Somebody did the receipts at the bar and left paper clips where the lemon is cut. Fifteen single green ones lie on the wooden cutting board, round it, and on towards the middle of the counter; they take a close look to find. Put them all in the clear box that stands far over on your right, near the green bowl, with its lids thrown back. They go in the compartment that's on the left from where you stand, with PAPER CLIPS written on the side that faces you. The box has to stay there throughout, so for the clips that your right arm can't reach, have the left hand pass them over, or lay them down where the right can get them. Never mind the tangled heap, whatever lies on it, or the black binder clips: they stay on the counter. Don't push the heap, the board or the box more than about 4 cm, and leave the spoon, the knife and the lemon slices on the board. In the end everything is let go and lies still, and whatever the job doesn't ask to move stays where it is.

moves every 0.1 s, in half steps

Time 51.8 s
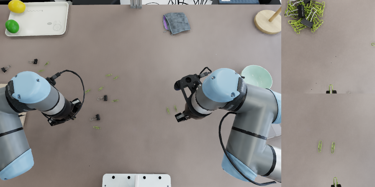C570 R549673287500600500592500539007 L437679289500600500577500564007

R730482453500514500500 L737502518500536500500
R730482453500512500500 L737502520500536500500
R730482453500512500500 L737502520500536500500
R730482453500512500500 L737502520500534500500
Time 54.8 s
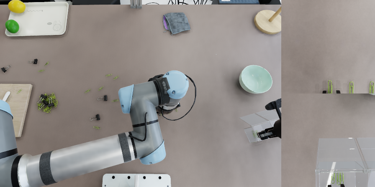C570 R623683272500600500597500526018 L523690296500600500597500526018

R453390514500512500500 L430402511500510500500
R415396525500516500500 L391404516500514500500
R363428540500522500500 L349426520500518500500
R324456551500526500500 L319448523500522500500
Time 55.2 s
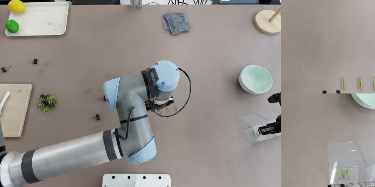C570 R614672275500600500598500520018 L513679298501600500598499521018

R296480558500532500500 L299468524500524502500
R280496563500534500500 L289482527500526502500
R272504563500538500500 L283490527500528502500
R270510565500540500500 L281494527500528500500
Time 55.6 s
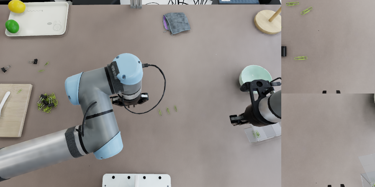C570 R592670281500600500600500509018 L492677300500600500599500512018

R270512565500542500500 L281496527500530500500
R268514565500544500500 L283496527500530500500
R268514565500544500500 L283496525500532500500
R268514565500546500500 L283496525500534500500
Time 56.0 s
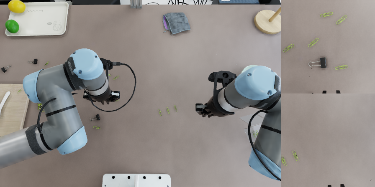C570 R561672290500600500599500489018 L462677304500600500600500497018

R268514565500548500500 L283496525500534500500
R266514566500548500500 L283496525500534500500
R266514566500548498500 L283496525500534500500
R266514566500548498500 L283496525500534500500
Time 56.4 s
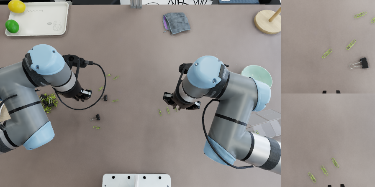C570 R533674299500600500595500469018 L437676307500600500599500483018

R266512566500548498500 L283496525500534500500
R266512566500548500500 L283496525500534500500
R266512566500548500500 L283496525500534500500
R266512566500546500500 L283496525500532500500
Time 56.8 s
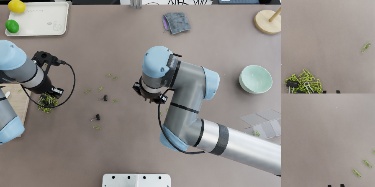C570 R505676307500600500587500451018 L411676310500600500595500469018

R266512566500544500500 L283498525500532500500
R266512564500542500500 L283498525500530500500
R270516563500540500500 L287504523500528500500
R272520563500540500500 L291508523500526500500
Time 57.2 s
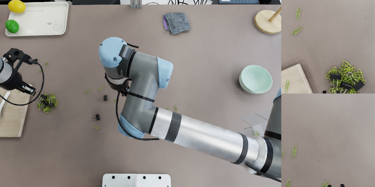C570 R478678315500600500577500436018 L386676313500600500590500457018

R296528556500536500500 L317520519500526500500
R320538549500534500500 L339530517500524500500
R367540533500530500500 L382534511500522500500
R407542522500528500500 L418536507500520500500
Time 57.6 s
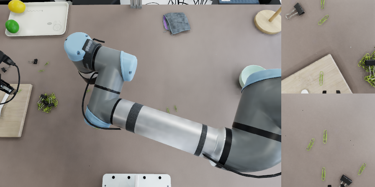C570 R456682321500600500567500426018 L366679315500600500586500448018

R444532512500520500500 L450528504500514500500
R468522505500514500500 L470518501500508500500
R484514503500508500500 L484510501
R492506500 L490506498
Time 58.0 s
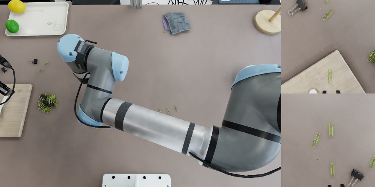C570 R451685323500600500561500421018 L362682316500600500583500444018

R496504498 L492502498
R496502498 L494502498
L494500500
L496500500
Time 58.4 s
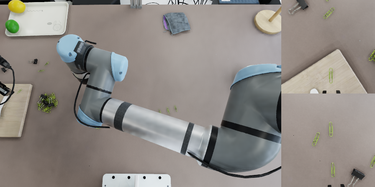C570 R450685322500600500561500421018 L362682316500600500583500444018

hold
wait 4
R506512506 L506512508
R512526512 L511524514
R519540517 L517536521
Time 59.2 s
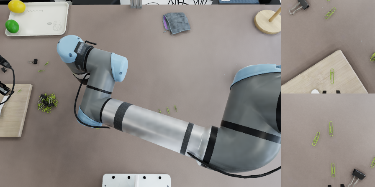C570 R451687323500600500561500421018 L362683316500600500583500445018

R523552521 L521546525500502500500
R521548519 L519544521
R517544517 L515542517
R510532512 L510532510
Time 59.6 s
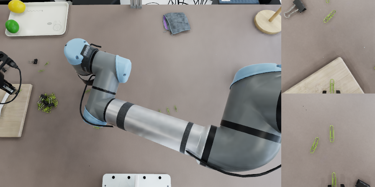C570 R453693324500600500561500421018 L363688319500600500583500444018

R506524510 L506524506
R504514508 L504516502
R502510506 L504512502
R502506504 L502508500
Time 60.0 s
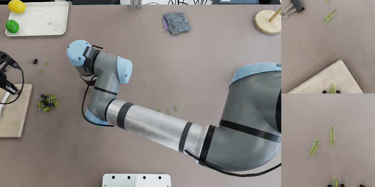C570 R453695325500600500561500421018 L364690320500600500583500444018

R500502504 L502504500
hold
hold
hold
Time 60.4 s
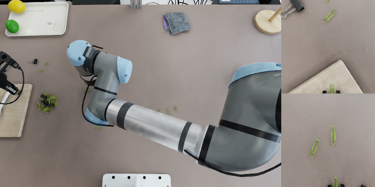C570 R453695325500600500561500421018 L364691320500600500583500444018

hold
hold
hold
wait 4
R500500498500500500489 L500500500500500500489
